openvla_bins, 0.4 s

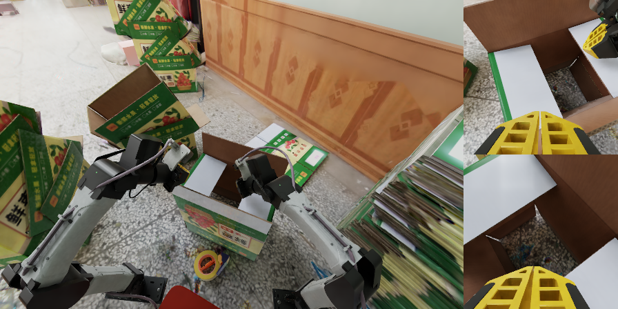R 36 110 722, -41 7 91, 84 -36 40, 0. L -154 61 616, 50 8 86, 71 53 -46, 0. Camera 1053, 2 -66 -75

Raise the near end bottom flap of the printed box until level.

105 123 141 137 91 91 0 128 128 128 128 128 128 0
